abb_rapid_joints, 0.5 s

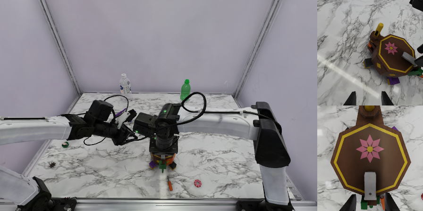R joints 70 118 103 -70 14 72, 182 -22 119, 26 0 -97, -5 -100 -1, 31. L joints -40 81 44 -6 25 2, 247 105 133, 26 -74 -62, -83 -50 25, 34. Camera -174 1 659, 77 -1 -64, 0 -100 1
T_ROB_R: MoveAbsJ [69.7,117.8,103.0,-70.0,13.8,71.8], vmax, fine, tool0;
T_ROB_R: g_MoveTo 31.5;
T_ROB_L: MoveAbsJ [-39.6,80.8,43.8,-5.7,24.8,1.7], vmax, fine, tool0;
T_ROB_L: g_MoveTo 33.8;

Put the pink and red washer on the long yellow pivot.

T_ROB_R: MoveAbsJ [74.0,98.9,79.2,-66.1,13.8,73.1], vmax, fine, tool0;
T_ROB_R: g_MoveTo 32.1;
T_ROB_L: g_MoveTo 34.0;
